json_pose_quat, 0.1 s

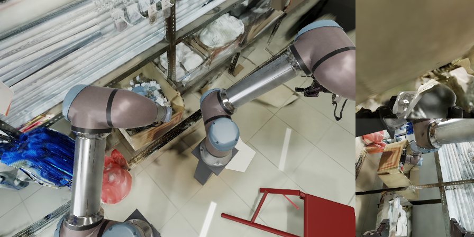R -82 -737 396, 88 43 -22, 25 -3 97, 87. L 392 -139 25, -28 22 -93, 59 81 1, 66. Camera -88 97 1160, 33 -34 -88, -72 -69 0
{"right": {"position": [-0.082, -0.737, 0.396], "rotation": [0.294, 0.458, 0.632, 0.552], "gripper": 0.087}, "left": {"position": [0.392, -0.139, 0.025], "rotation": [0.171, -0.306, -0.935, -0.061], "gripper": 0.066}}

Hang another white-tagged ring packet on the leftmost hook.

{"right": {"rotation": [0.294, 0.458, 0.633, 0.551], "gripper": 0.088}, "left": {"position": [0.424, -0.169, 0.073], "rotation": [0.082, -0.265, -0.958, -0.078], "gripper": 0.027}}
